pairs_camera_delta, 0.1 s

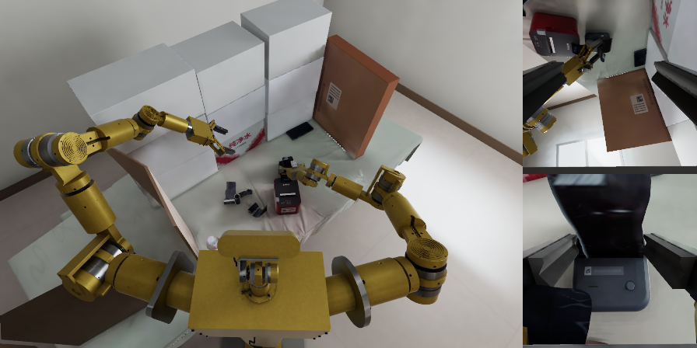R 145 -41 1476, -15 -20 97, 98 -19 11, 70. L -129 -132 1150, 58 14 80, -34 -86 39, 90. Camera 1255, -1 -56 -83

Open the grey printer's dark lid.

R: position x=-3 y=-15 z=-8 rotation rx=-7.5 ry=+1.4 rz=-0.3 grip=-3 | L: position x=+0 y=+0 z=+0 grip=+1
